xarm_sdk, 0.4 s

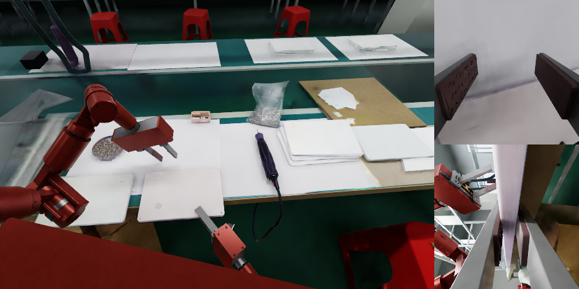R 354 113 6, 65 76 -1, -1 0 -100, 10. L 513 271 46, 20 -33 -92, 15 -92 36, 52. Base. Head 11 49. Camera 109 11 612, 65 13 -75, 20 -98 0
right.set_servo_cartesian([353.9, 113.2, 5.9, -90.3, 0.2, -40.2])
right.set_gripper_position(88)
left.set_servo_cartesian([512.6, 271.0, 45.6, 158.7, -7.6, 12.2])
left.set_gripper_position(473)
base.move(0.0, 0.0, 0.0)
head.move(10.9, 48.7)

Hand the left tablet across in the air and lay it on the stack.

right.set_servo_cartesian([355.9, 108.9, 30.0, -91.0, 0.5, -40.7])
right.set_gripper_position(0)
left.set_servo_cartesian([511.1, 340.2, 54.5, 136.3, -18.5, 13.1])
left.set_gripper_position(422)
head.move(10.8, 48.6)
